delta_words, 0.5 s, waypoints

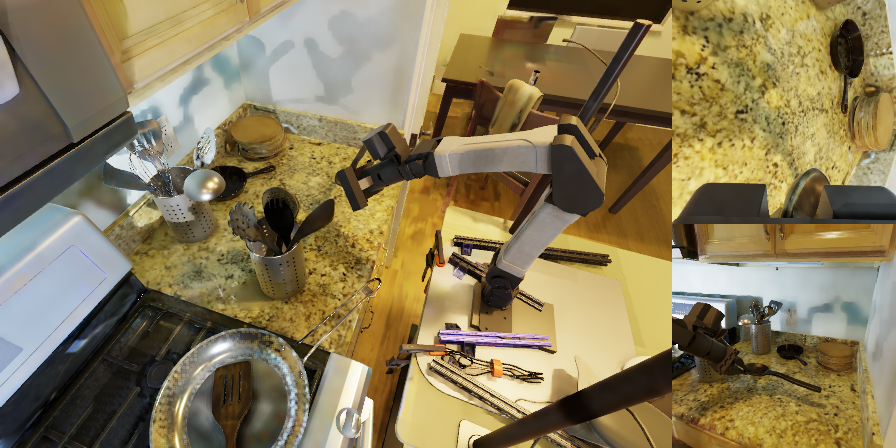R 50 559 639, -64 68 36, -41 -70 59, 7. Camera 704, 0 75 67, 100 0 0

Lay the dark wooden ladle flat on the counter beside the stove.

R left 4 down 70 away 12 tipaway 2 ccw 1 tipright 2 close 7
